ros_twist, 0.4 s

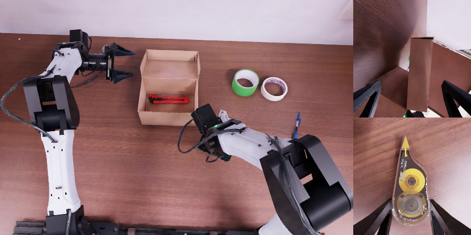R 286 -131 19, 27 -13 -96, -38 -92 1, 47. L 560 181 86, 24 -92 -30, 45 -17 88, 79. Camera -4 -18 802, 45 3 -89, 5 -100 0

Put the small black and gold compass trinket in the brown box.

right_twist: {linear: {x: 0.012, y: 0.010, z: 0.200}, angular: {x: 0.03, y: -0.06, z: 0.11}}
right_gripper: {position: 0.004}
left_twist: {linear: {x: 0.000, y: 0.000, z: 0.000}, angular: {x: 0.00, y: 0.00, z: 0.00}}
left_gripper: {position: 0.080}
